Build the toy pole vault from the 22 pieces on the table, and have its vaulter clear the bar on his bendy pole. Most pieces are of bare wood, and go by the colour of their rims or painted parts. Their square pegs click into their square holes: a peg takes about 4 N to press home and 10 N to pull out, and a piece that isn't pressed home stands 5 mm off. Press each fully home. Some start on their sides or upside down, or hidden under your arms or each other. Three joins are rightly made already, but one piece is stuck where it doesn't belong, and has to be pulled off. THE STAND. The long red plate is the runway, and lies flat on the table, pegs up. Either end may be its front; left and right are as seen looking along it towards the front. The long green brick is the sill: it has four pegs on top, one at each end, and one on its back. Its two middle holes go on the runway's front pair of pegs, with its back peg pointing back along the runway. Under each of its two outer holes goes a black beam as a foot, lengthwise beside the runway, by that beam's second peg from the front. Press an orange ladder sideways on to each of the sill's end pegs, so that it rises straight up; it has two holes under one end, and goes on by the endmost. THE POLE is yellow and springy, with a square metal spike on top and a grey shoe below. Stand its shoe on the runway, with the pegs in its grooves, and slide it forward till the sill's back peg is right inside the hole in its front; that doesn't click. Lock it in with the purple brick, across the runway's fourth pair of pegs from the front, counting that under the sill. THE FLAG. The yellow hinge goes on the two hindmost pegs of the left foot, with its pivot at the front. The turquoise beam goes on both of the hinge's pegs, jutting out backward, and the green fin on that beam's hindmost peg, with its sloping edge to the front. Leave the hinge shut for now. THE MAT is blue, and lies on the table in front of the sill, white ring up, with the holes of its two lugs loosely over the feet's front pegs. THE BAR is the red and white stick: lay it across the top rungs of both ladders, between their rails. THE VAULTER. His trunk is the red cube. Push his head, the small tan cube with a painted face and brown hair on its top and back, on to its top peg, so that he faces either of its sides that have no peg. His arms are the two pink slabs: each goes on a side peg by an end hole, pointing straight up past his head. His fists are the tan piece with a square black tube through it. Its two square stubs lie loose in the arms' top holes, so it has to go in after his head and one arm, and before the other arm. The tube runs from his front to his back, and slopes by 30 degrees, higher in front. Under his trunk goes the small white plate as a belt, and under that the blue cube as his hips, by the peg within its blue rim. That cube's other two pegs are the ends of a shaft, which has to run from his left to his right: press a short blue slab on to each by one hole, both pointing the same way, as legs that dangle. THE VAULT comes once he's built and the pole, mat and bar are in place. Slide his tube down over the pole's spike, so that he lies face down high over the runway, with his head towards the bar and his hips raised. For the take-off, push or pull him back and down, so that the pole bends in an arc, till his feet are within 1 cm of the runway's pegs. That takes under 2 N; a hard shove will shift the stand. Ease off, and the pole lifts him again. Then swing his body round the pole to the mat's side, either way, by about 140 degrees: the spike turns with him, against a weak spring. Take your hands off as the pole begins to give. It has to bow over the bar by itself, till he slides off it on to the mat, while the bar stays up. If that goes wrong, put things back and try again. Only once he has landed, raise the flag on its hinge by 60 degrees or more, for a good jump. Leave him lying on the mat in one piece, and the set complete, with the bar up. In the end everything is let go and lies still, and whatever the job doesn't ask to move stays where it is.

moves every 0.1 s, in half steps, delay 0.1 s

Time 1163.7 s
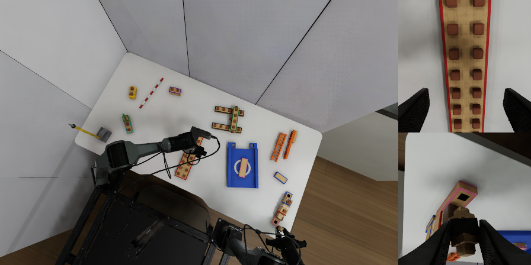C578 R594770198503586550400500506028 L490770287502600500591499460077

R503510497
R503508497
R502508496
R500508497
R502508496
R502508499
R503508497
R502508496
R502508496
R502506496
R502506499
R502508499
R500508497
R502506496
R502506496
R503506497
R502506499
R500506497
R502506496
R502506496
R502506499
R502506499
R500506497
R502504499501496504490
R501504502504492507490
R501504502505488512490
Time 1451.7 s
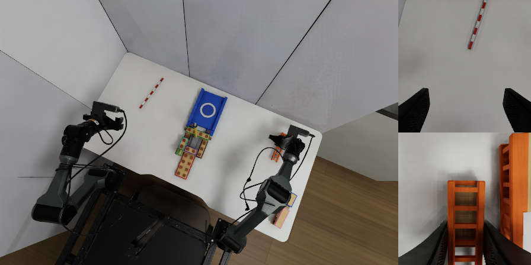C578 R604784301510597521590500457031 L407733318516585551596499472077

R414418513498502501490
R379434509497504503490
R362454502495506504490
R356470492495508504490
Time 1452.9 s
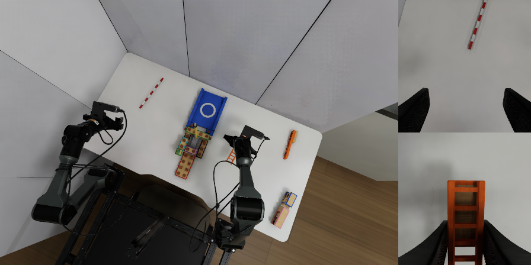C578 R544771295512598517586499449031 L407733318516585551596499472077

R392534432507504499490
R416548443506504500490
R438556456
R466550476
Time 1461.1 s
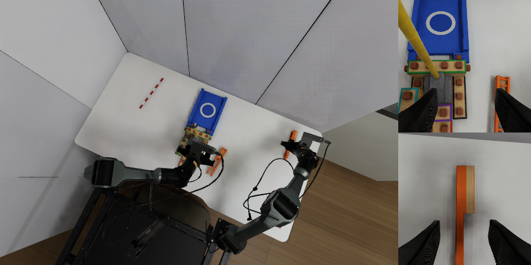C578 R617774298517588544593500463049 L506749286533574559590494457059

R508486503 L590590449511516501500
R508486503 L583596452510518499500
R507486505 L570590471508514501500
R507488505 L560582488507512499500
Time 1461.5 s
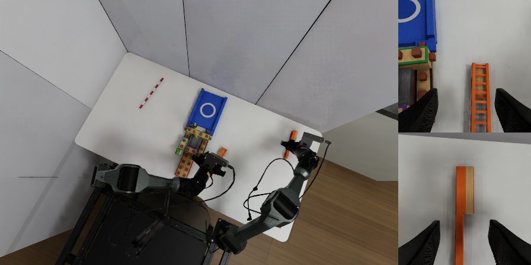C578 R617774298517588544593501463049 L520766278537572559586498449059

R507488505 L538548499504506499500
R507488505 L521518500
R505488503 L513498502
R505488503 L510492505
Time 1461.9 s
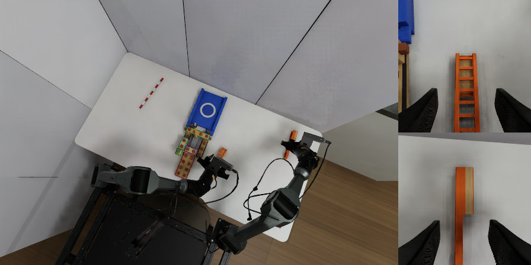C578 R617774298517588544593500463049 L525775276539572558584499445059

R505490503 L507494505
R505490503 L505496506
R504490502 L504496505
R504490502 L504496505
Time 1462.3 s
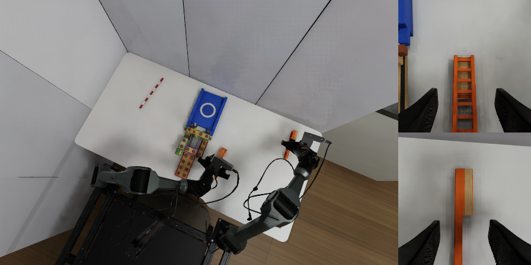C578 R617773298517588545593500463049 L525774276539571558584498445059

R504492502 L503496503
R504492502 L503496503
R504492502 L504498505
R503492503 L504498505
R503492503 L501498504
R501492502 L501498504
R503492500 L501498504
R501492502 L501498504
R501492502 L501498504
R501492502 L501498504
R501492502
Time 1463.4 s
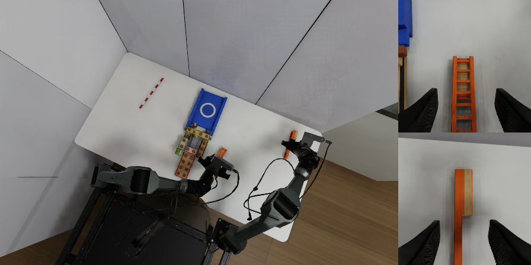C578 R617773298517588545593500463049 L526774276540571558584498445059

R503492500
R501494502
R501494502
R501494502
R501494502
R501494502
R505514509 L506516516
R507534518 L514532528
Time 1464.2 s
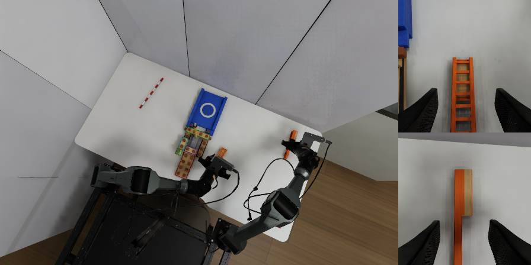C578 R618773298518588545593500463049 L526774277540571558584498445059

R507546523499502498500 L519542537501498502500
R503554521 L519540534
R500542516 L515528521
R500534516 L516522515
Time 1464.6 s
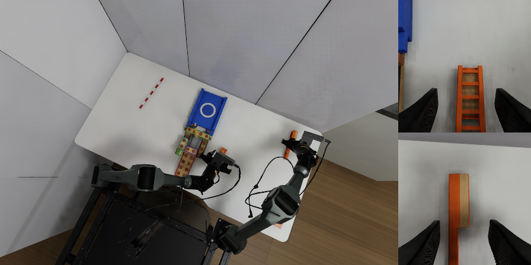C578 R620779301519587545592500462049 L527781283537570561585500448059

R502528514 L518518508
R500526513 L517516507
R498524510 L514516507
R497520508 L511510504
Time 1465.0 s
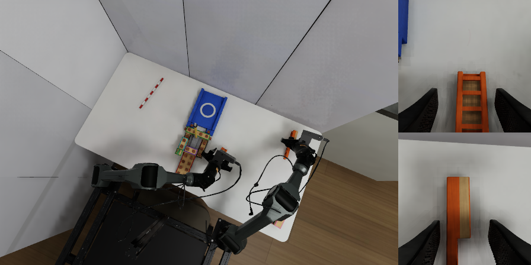C578 R621782303519587545592500462049 L529784286537570560585500447059

R497520508 L513510502
R497520508 L513510502
R497522508 L512510505
R497522508 L511510504
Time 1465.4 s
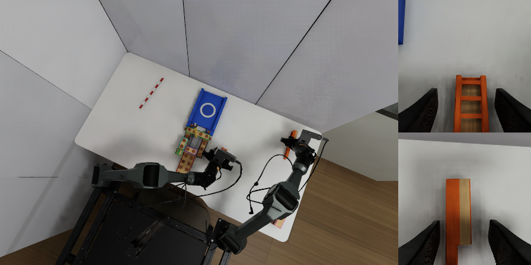C578 R621784304519587545592500462049 L530785287537570560585500448059

R497518505 L508506501
R495514504 L507504496
R494510502498500501460 L507502496499504498460
R494510502498500501460 L506500495499504498460
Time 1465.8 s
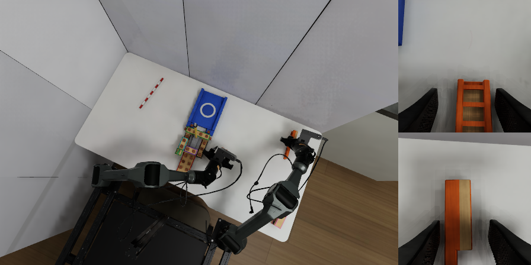C578 R621785304519587545592500462042 L531787288537570561586499448051

R494510502498500501466 L506500495498504501460
R494510502498500501477 L505500493498504501469
R494510502498500501477 L505500493498504501469
R494510502498500501477 L503502495497502500469
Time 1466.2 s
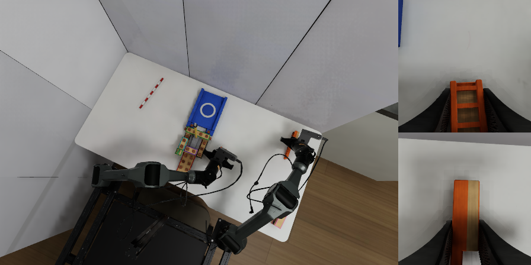C578 R621785304519587545592500462023 L531786288538570560585500448032

R494508500 L503502495
R494508500 L503502495
R496508498 L503500495
R496508498 L503500495
R496508498 L503500495
R496508498 L502500496
R496508498 L502500496
R496508498 L502500496
R496508498 L503500495
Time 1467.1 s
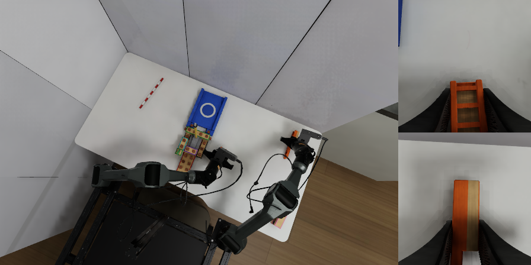C578 R621785305519587545592500461023 L531787288538570560585500448032

R496508498 L503500495
R496506498 L503500495
R496506498 L502500496
R496506498 L502500496
R496506498 L502500496
R496506498 L502500496
R496506498 L503500495
R496506498 L503500495
R496506498 L502500496
R496506498 L502500496
R496506498 L502500496
R496506498
R496506498
R496506498 L502500496
R496506498
R496504498
R499488498 L499482498
R500472500 L497466500
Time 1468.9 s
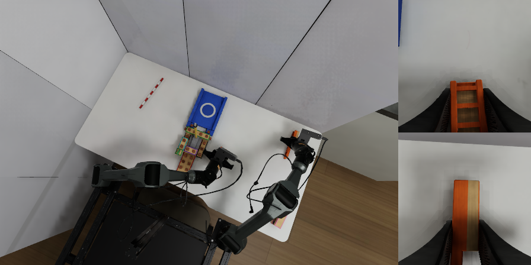C578 R621785305519587545592500461023 L531786288538571560585499447032

R497456500500498500490 L496438501
R497438497499496498490 L493418504502498499490
R480420486487480488490 L483392502497494497490
R468402475476466478490 L472376498493492495490
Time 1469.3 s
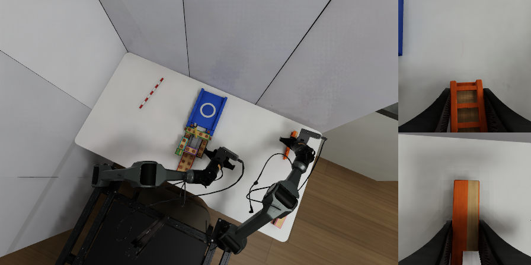C578 R619784304517589542593500464023 L532777287540571558584496446032

R462408462464452468490 L455368491485490492490
R461424449456444464490 L444370484479490491490
R468446438450442461490 L431378481471488488490
R477456433448442461490 L419386480467488486490
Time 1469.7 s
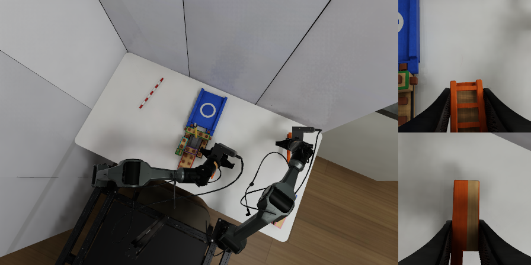C578 R612775297520594528598481492023 L527754284543574552586485451032

R488460434446442459490 L409396478460486484490
R498460436445442458490 L404402477457484484490
R507458441447444456490 L397410475452480481490
R513456444448444455490 L393414474449478478490
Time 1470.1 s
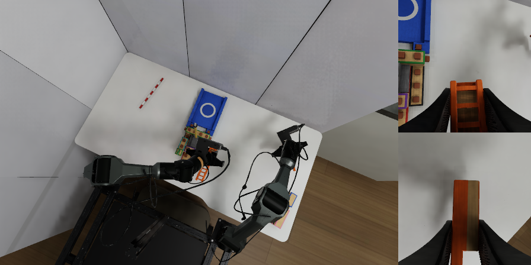C578 R608773286533594506588467534023 L514734280548579537586465463032

R518452453448446455490 L390416473444474475490
R521450460448446455490 L391416475440472473490
R523450475450446454490 L398416480433470471490
R524450482450444454490 L403418486430466471490
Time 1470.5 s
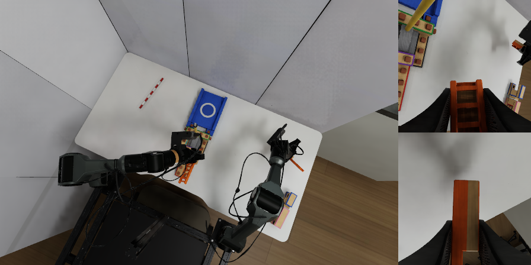C578 R609770279554584494562466571023 L497717276558579520581442492032

R521454497451444452490 L411426500428464472490
R521456509453442451490 L415434512428462475490
R514468525455440451490 L427466547432460479490
R506482534455440454490 L435492575436458484490
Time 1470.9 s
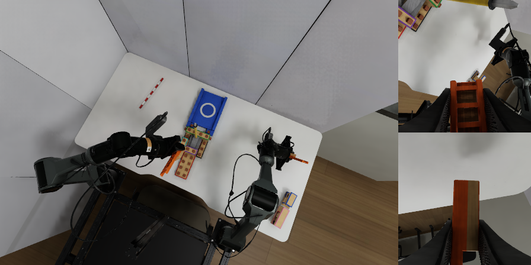C578 R611767280574567495525478594023 L482702280570572504566434535032

R500510540462446462490 L450522598447464493490
R497528539470454468490 L461536610457470500490
R501530526485472479490 L469554614467478505490
R506524513494488487490 L470562615471484506490
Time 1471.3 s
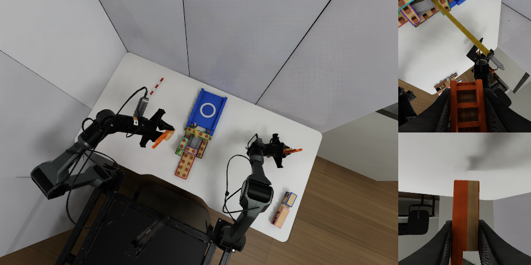C578 R610772286585552508491500600023 L473704298573568501551445566032

R510512505502498493490 L466570608475488505490
R510508502503502495490 L461578602475490505490
R510500502 L455592583475490505490
R510498499 L451604569474490507490
